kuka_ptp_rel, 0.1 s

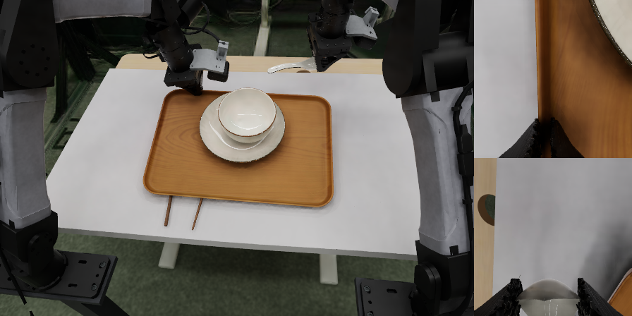R joints 18 136 131 -73 0 94, 483 -152 109, 20 7 -98, -95 -23 -21, 39. L joints -22 121 97 -53 5 68, 420 123 68, 18 -17 -97, -98 0 -18, 9. Camera -167 -67 560, 62 12 -78, 11 -99 -6

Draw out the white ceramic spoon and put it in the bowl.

R: PTP_REL {A1 0.40, A2 -2.45, A3 -3.03, A4 0.07, A5 -1.37, A6 0.54}
R: GRIP(0.0)
L: PTP_REL {A1 0.13, A2 0.61, A3 0.58, A4 -0.46, A5 0.29, A6 0.22}
L: GRIP(0.0)
